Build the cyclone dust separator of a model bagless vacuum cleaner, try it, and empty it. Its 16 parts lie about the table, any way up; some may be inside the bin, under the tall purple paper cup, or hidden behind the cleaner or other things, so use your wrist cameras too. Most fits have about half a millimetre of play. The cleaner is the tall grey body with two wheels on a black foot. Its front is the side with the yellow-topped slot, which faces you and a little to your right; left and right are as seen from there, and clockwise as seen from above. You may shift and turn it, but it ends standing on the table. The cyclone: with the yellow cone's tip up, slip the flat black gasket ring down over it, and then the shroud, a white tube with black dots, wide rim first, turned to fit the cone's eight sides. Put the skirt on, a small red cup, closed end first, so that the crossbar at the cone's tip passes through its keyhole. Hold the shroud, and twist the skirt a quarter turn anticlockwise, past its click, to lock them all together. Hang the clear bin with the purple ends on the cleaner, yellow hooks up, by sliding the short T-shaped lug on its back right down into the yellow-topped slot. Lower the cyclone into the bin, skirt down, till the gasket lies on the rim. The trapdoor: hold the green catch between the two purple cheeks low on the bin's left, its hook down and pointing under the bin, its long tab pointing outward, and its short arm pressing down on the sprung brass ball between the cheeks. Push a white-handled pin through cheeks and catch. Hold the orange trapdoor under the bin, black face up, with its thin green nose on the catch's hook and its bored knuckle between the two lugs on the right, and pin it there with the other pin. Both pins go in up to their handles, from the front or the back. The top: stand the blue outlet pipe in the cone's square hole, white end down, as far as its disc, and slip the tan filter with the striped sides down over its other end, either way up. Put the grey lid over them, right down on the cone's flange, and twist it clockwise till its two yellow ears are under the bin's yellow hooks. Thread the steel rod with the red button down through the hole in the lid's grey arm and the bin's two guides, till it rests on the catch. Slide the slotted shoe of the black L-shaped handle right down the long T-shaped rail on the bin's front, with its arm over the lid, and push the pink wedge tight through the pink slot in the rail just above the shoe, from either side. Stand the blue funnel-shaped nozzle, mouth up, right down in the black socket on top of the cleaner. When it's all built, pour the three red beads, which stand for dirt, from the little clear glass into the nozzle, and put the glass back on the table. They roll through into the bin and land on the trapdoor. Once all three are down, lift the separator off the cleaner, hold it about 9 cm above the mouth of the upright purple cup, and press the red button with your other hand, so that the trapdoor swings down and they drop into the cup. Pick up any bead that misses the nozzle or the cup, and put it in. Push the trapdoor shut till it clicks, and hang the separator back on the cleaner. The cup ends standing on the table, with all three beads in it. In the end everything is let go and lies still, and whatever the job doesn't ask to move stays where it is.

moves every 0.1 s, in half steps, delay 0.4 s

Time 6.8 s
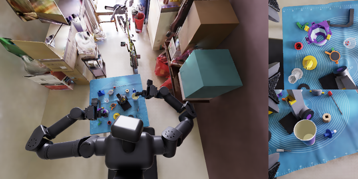C569 R513783337462592506591538486082e599719280 L423768285500600501599500510081e362687233

L485546535502504498476
L488542526502504498489
L491540522
L492536515502504498500
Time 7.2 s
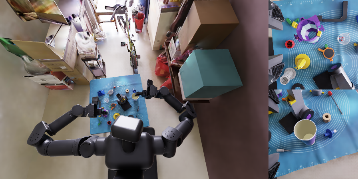C569 R513783337462592506591538486082e599719280 L422778293505600504600494506046e362686239

L494530515
L493516507
L497514505
L499516506502502498500
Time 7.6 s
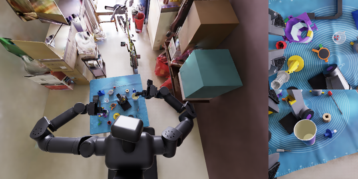C569 R513783337462592506591538486082e599719280 L420786299508600505600492503029e363686245

L497518505
L496514503
L498512502
L499512504
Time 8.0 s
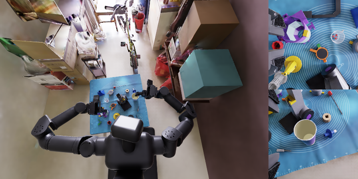C569 R513783337462592506591538486082e599719280 L420790300509599506600490502029e363686247

L496512503500500500500
L496512503
L496508503502502500500
L498504502
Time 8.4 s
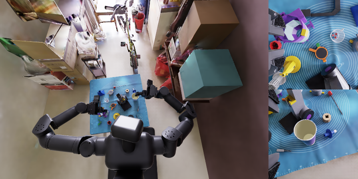C569 R513783337462592506591538486082e599719280 L420793301510599506599490501029e363686249

hold
hold
hold
L500516500
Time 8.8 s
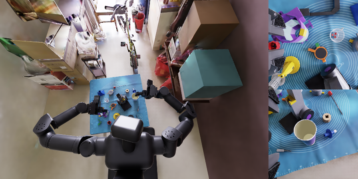C569 R513783337462592506591538486082e599719280 L420794302511599507599489500029e364686250

L500530500
L500524500
L500520500
L501522504
L498524502498498500500
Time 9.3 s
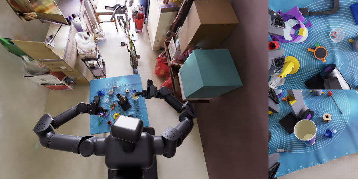C569 R513783337462592506591539486082e599719280 L420796302511599507599489500029e364687250

L498516500
L500512500
L500512502
L498512502
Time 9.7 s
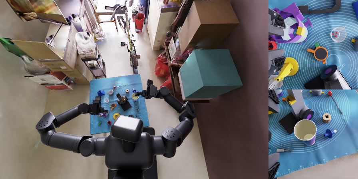C569 R513783337462592506591539486082e599719280 L421801302511599507599489500029e365687253

L498508502
L500508502
L500510502
L498510502
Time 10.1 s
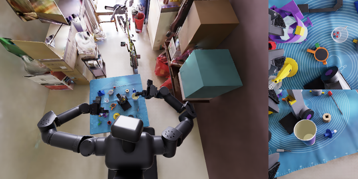C569 R513783337462592506591539486082e599719280 L421803302511599506599489501029e365688255

L498506502
hold
L498502502500500502471
L498500502500500502471
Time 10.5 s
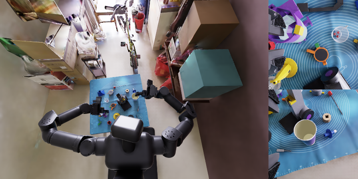C569 R513783337462592506591539486082e599719280 L421805302511599506599489501029e365688256

L498500500500500500480
L498500500500500500495
L498500500500500500495
L498500500500500500495
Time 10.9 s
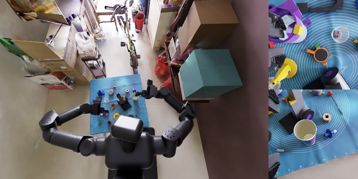C569 R513783337462592506591539486082e599719280 L421805302511599506599489500013e366688256

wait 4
R493512493513492492500
R488526488526484486500
R478532475528480486500
R478536473526480484500
R476536471528480484500
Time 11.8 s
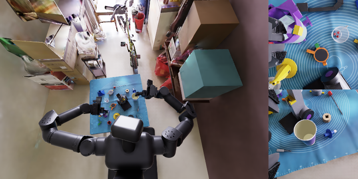C569 R514784338463593508592537488082e599719279 L421805302511599506599489500005e366688256

R474538472528480486500
R473540468526480486500 L500486502
R475542467526482484500 L500472502
R475542467528482484500 L505462505
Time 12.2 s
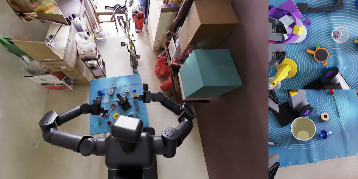C569 R511791335473593524596526507082e598723277 L421805302511599506599489500005e366688256

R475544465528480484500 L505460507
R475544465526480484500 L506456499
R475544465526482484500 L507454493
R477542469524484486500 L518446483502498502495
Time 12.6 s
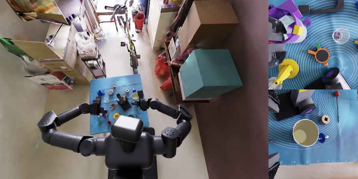C569 R507799331480589541596511524082e596728274 L420803301510599505599490501005e365688254

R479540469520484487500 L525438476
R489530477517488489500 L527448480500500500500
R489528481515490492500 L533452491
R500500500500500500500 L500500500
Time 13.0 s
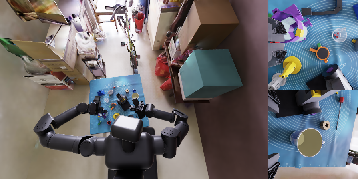C569 R502807327483580557593493537082e592734271 L421794299509599506600490501001e364686249

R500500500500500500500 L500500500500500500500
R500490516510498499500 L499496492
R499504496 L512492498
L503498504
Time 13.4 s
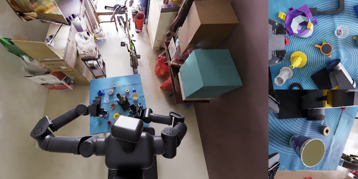C569 R499812323484575564589483543082e589738268 L425785296509599506600491501000e363686245

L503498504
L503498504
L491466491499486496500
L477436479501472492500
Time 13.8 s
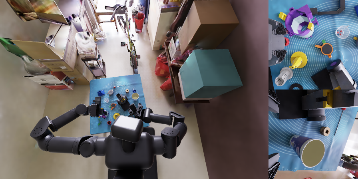C569 R499812324483574565588482543082e589737268 L425785295508600505600492501000e363686243

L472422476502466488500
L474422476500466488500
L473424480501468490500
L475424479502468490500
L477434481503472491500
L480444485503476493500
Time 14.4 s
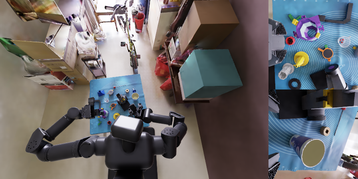C569 R499812324484574566588481543082e589737268 L420774290512599505597487521000e363689227

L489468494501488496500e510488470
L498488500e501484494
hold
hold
